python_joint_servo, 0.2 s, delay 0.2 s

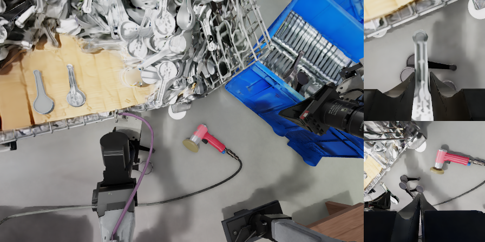R joints -16 89 106 -76 -13 36, 333 -257 401, 53 7 -84, -62 -64 -45, 0. L joints -11 92 53 -8 9 8, 386 127 184, 64 -27 -72, -38 -92 1, 20. Camera 315 114 873, 12 -23 -97, -28 -94 19
right.servo_j([-0.286, 1.562, 1.843, -1.325, -0.221, 0.631])
right.gripper.move(0.000)
left.servo_j([-0.186, 1.600, 0.925, -0.142, 0.149, 0.144])
left.gripper.move(0.020)

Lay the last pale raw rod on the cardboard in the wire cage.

left.servo_j([-0.138, 1.812, 1.250, -0.285, 0.093, 0.088])
left.gripper.move(0.000)
